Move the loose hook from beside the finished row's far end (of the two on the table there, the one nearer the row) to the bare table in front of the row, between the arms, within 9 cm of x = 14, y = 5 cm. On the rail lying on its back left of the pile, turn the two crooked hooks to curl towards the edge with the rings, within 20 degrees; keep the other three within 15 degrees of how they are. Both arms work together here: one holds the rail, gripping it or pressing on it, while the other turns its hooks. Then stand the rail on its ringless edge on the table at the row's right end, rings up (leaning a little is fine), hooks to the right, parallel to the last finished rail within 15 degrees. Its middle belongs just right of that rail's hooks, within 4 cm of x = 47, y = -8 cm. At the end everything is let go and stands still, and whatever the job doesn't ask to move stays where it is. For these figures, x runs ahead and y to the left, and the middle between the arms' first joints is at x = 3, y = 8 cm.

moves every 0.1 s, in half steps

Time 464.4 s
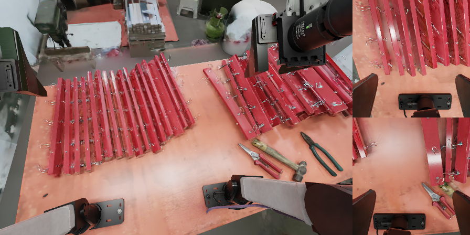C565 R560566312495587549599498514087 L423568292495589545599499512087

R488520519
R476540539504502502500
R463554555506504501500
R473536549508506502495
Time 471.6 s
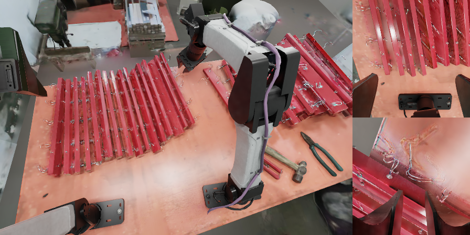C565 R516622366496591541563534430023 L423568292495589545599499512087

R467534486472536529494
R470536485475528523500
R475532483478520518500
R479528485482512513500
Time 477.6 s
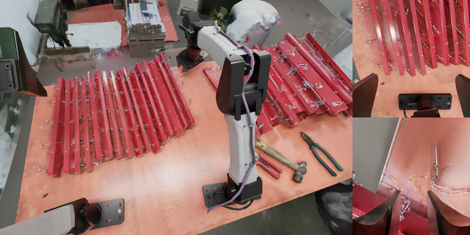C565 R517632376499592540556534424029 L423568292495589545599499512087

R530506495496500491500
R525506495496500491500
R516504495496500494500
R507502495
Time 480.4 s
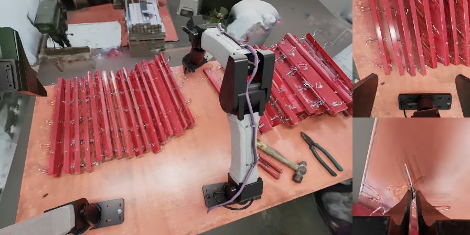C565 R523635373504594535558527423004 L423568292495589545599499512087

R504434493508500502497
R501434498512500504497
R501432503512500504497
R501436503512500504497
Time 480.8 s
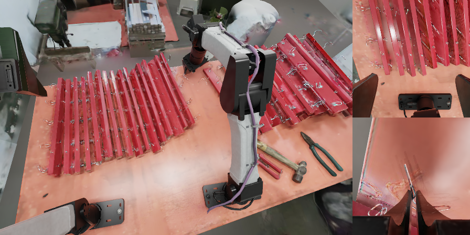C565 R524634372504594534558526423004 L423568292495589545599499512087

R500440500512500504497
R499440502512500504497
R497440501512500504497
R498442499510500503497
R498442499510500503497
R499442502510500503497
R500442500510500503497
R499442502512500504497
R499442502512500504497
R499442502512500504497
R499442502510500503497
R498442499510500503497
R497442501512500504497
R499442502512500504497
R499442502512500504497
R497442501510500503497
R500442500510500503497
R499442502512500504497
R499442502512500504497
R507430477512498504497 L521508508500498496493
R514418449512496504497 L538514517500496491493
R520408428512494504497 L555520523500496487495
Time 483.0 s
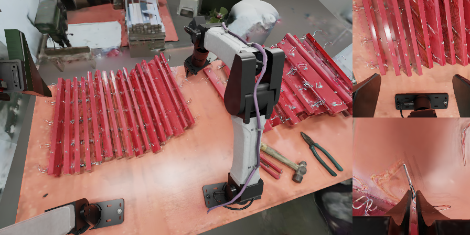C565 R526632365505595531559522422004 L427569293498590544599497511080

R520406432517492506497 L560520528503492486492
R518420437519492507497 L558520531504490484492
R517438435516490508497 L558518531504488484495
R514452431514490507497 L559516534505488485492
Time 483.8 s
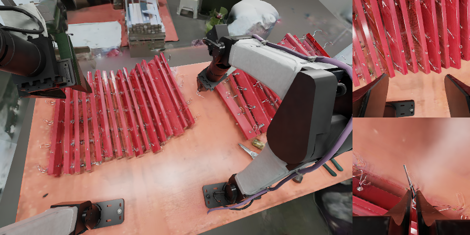C565 R536623338504595532563523426004 L446576300508589544597483516060

R512464428515490510497 L562524537503488481495
R503470454515492510497 L543518530503490486500
R497474452513490509497 L545518531503490486493
R495478442513490509497 L553518533502490483493
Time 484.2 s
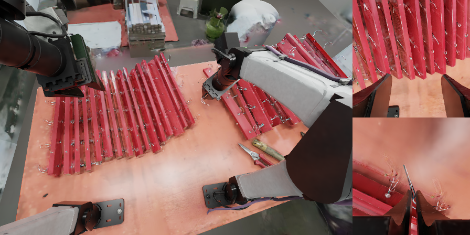C565 R539622327502594533565524428004 L453579303512588545595477520053

R496482427512490508497 L563522536500492482500
R488480420513488509497 L569526537501492480492
R481480421513488509497 L572526538501492480492
R476486423511488510497 L569522537502492479495
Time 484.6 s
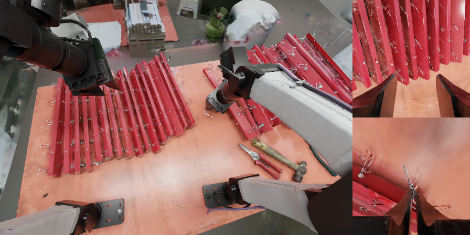C565 R541621314501594535567525430004 L462583307516588545593471523044

R462490423509486509497 L571520537502492479492
R453496419507486508497 L571522537502490479493
R451500415504488509497 L572522536502492479500
R451504415503492508497 L572522536502492479492
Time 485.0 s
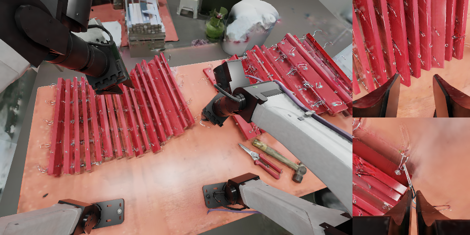C565 R534620303496593538574528438004 L472586311521586546590464526035

R452506416503496508497 L571522537502492479492
R452510413502498505497 L572520538502492479495
R471508437500504504497 L555514529502494483500
R472512439501508503497 L553516529502494483493
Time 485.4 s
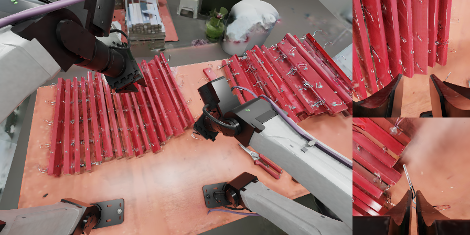C565 R526621292492592538577529444004 L480589315526584547586458528028

R470518436501508503497 L557516529501494480493
R458522423501504503497 L569522532501494480495
R457524425502506505497 L577526534499494479492
R459530430502510505497 L579526535500494478492
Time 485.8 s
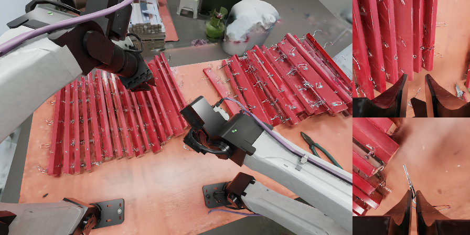C565 R518625281491592537580529448004 L489593319530583548582452531017

R465532436503512504497 L574522535502494479500
R465536445504514504497 L574522535503494477494
R467538454504516506497 L574520535502494479494
R472542462502516505497 L569518532502494479500
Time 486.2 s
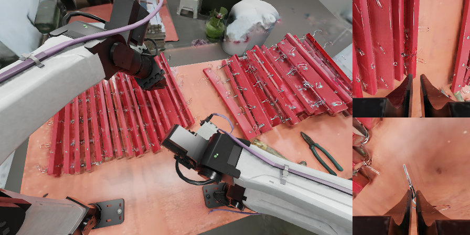C565 R512630271493593536582526449004 L498596323535580549578446533008

R478530478504516506497 L554514527502496483500
R479524489504516509497 L548508524502496483492
R484522496506514510497 L545508522501496485492
R488524496504510509497 L545510518500498487500
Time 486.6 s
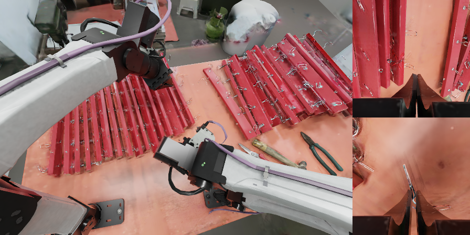C565 R509634268494593537580527446004 L503598326537578550574442535000

R491520496504508509497 L541510516502498487500
R491518496504508509497 L537504516502500487500
R491516496504506506497 L535502515504500488500
R492516494504506506497 L533508514500500491500
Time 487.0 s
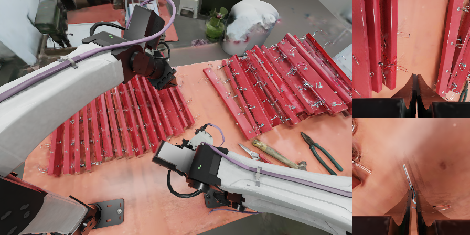C565 R508636268494593537579527445004 L507599328539576551571440536000

R494516495504506506497 L534508512500500491500
R496514494504506506497 L530506511500500491500
R497512496504506506497 L526498511502500492500
R499510497502504505497 L521494511504502493500
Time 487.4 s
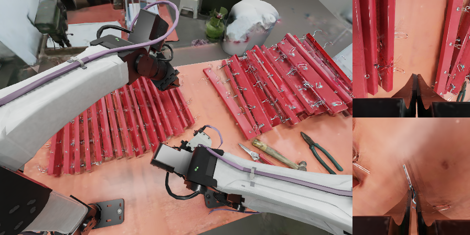C565 R507637267494592538579528445004 L509601328540577551570439537000

R501508498502504505497 L520496510504502493500
R502506496502504505497 L518496509503502495500
R504506497503504504497 L517498506503502495500
R504506496503504504497 L517498506
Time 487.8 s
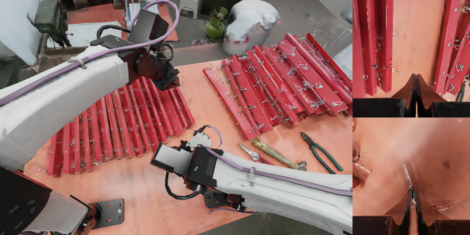C565 R507637267493592538579528445004 L509601328540576551570438537000

R504506496503504504497 L517498506
R504508496 L517500506
R504506496 L517500506
R504508496 L517500506
R504508496 L515500505
R504508496 L515500505
R504508496 L513500504
R504508496 L512500504
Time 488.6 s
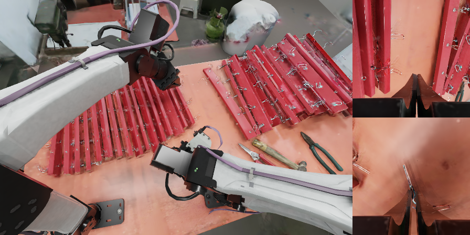C565 R507638267493592538578529445004 L510600329541575552569438536000

R503504499 L512500504
R504504497 L510500503
R505504498 L508498502
R505502498 L505494503
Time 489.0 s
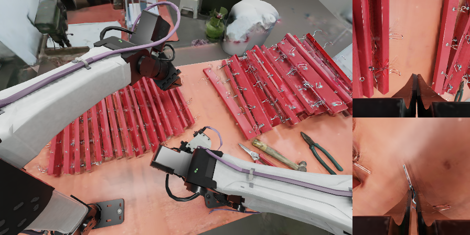C565 R507638267493592539578530444004 L511601329541575551569437536000

R505502498 L504494502
R505502498 L504496502
R505502498 L504494502
R505502498 L504496502
R505504498 L504496502
R505502498 L504496502
R505502498 L504496502
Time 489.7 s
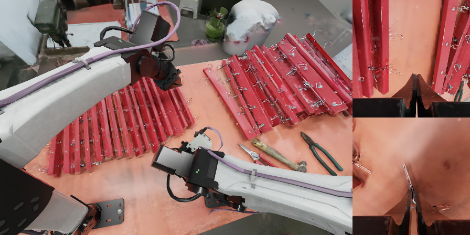C565 R507638267492592539577531444004 L511601329541575551569437536000

R505502498 L504496502
R505502498 L504496502
R504502497498500499519 L504496502
R504502497498500499519 L502496501
R501500498500500500515 L502496501
R510506494 L501496503
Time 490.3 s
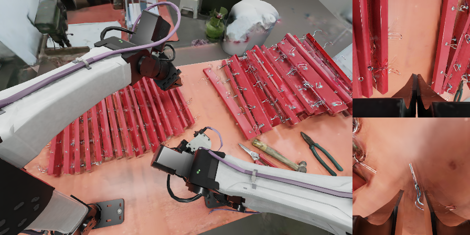C565 R506638268490591541576534444021 L511601329542575551569437536000

R510506494496498496500 L502496501
R510506494496498496500 L502496501
R516476495494504495508 L517500506500500496500
R521446495491512496508 L532506512500498491500
R522434496490514497505 L538508514500498491500
R531420504488524501505 L547506519501496489500
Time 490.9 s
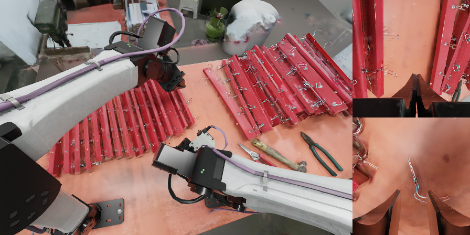C565 R508634267492591540575532441029 L514604329543575550568436537000

R549420509486532502505 L554502522504494487500
R544442502484524501500 L540492522506494487500
R554450500481526502505 L542494523506494487500
R563454500479530503505 L544496529506492487500
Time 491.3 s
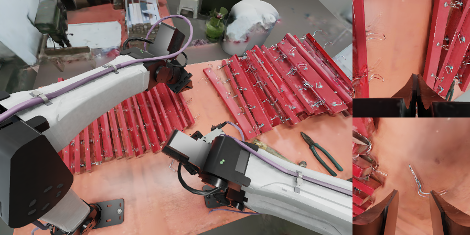C565 R515625271498593537563530428036 L522606331547573550563433538000

R551458501480526504500 L536496527505494489500
R552454499481526506505 L541500525505494489500
R558454500479528505505 L543498526505492489500
R549460500481522506500 L536492527505492489500
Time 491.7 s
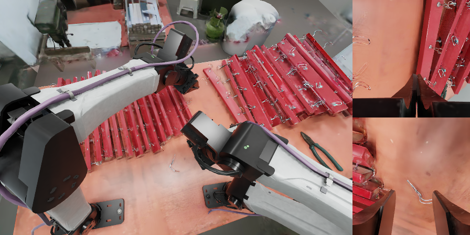C565 R524621274503595532548527416041 L528609332549571551560430539000

R550456498481520506505 L540496527505492489500
R555454496480522508505 L543498530505490489500
R545456495483518507500 L535496529507492490500
R548456497484518510505 L539500529505492489500
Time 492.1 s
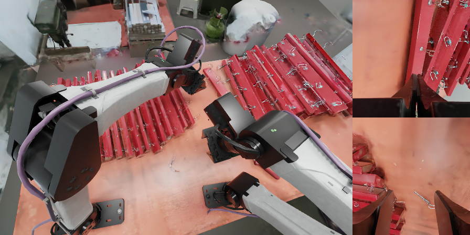C565 R535617278507597525528522407047 L536611334553568551555427540000

R552458499481518511505 L541502529505490489500
R543464499484514510500 L534498530506490492500
R544466502484512510500 L535502529506490492500
R547472505483514512500 L538504530506490492500
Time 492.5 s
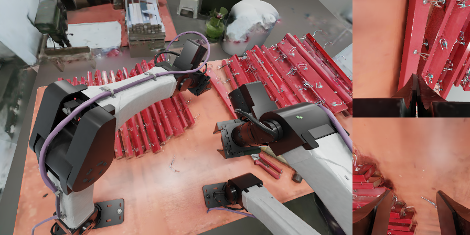C565 R545614280509598519512518402050 L542614336555566551551425541000

R541474507486514511500 L531500531508490493500
R541478512486514511500 L532506529507490495500
R544482515485514513500 L534508530505490494500
R541480516487516512500 L529502532507492495500
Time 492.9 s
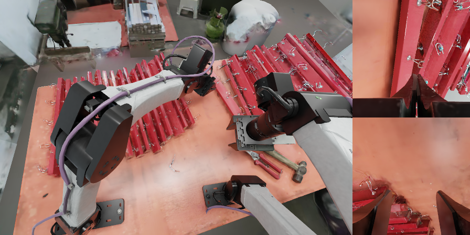C565 R556613284510599510494510401050 L548617338556564552548423542000

R543484521489516513500 L531508531507492495500
R546486525489518513500 L532512529507492495500
R541482525494518513500 L528508529506492496500
R546484529494518513500 L530512526506492496500
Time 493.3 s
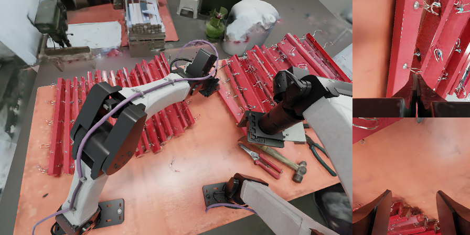C565 R565614286509600501481503402050 L553620340558563553546422542000

R543484530495518511500 L527510527506492496500
R546484534495520511500 L526510529506490496500
R527484527497510510500 L517504524505492498500
R522484522500508509500 L513502522505492498500
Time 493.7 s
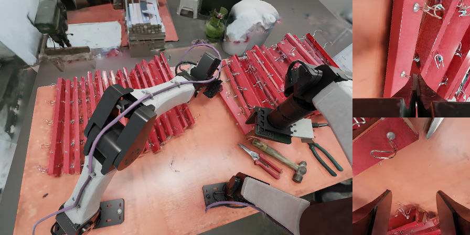C565 R572615290507600496469498405050 L558623341558562553545421543000

R519484521500508509500 L511500523507492499500
R522484522500510509500 L513502524507492499500
R519484521500510509500 L512504521506492501500
R513484518501508507500 L508504520504494500500
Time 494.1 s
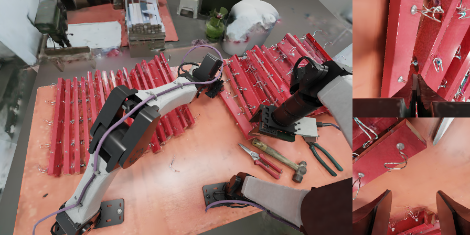C565 R577615292506600494464496407050 L560624342559561554544421542000

R513484515501508507500 L506502519504494500500
R513484515500508509500 L504500520504494500500
R514486516500510509500 L505502521504494500500
R511486514498508508500 L504502518504494500500
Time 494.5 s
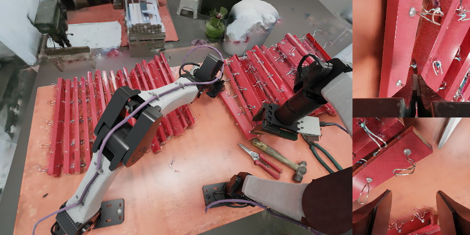C565 R579615293505600493461495408050 L561625343559560554543420542000

R504486511501506507500 L504502515504494500500
R500484509501504507500 L500498513505494503500
R499484506501504507500 L500496513506494501500
R499484506501504507500 L499496515506494501500
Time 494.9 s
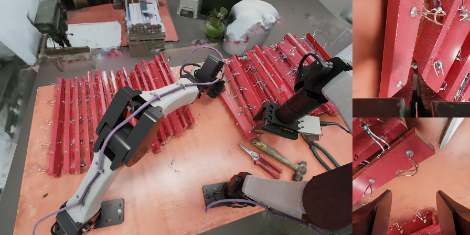C565 R580615294505600492460495408050 L562626343559560554543420543000

R499484506501504507500 L496496516506494501500
R497484505501504507500 L496498516505494503500
R494488504501504507500 L496498516505494503500
R490494497498502508500 L496498516504494502500
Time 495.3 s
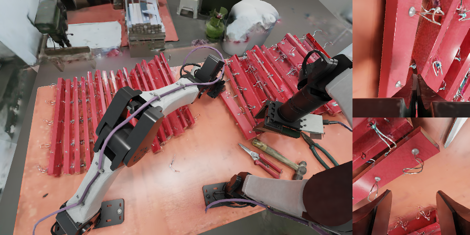C565 R581614295505600494459496409050 L562625343559560554543420542000

R488496496498502508500 L497498514504494502500
R491496496497500505500 L496500513504494502500
R493496496497500505500 L496500513504494502500
R493496496497500505500 L496500513504494502500
R493496496 L496500513504494502500
R493494496 L496500513504494502500
R492494498 L496500513505494503500
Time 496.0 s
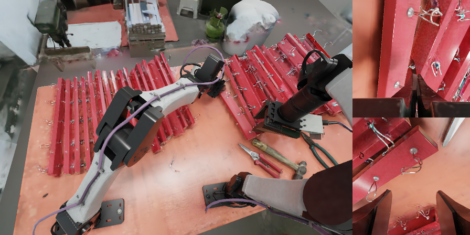C565 R581614295504600493459495409050 L562625343559560555542420542000

R492496498 L496500513504494502500
R492498498 L497500510
R494498499 L498498508
R494498499 L498498508
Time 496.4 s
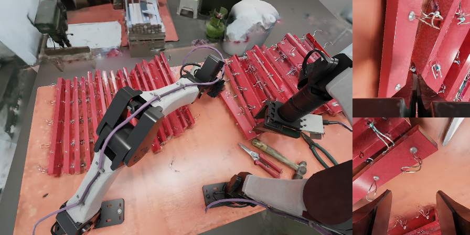C565 R581614295504600493459495409050 L562625344558560556542420543000

R494498499 L498498508
R494496499 L499498506
R494496499 L499498506
R495498497 L499498506
R495498497 L499498506
R495498497 L500498504
R497508496 L504512504
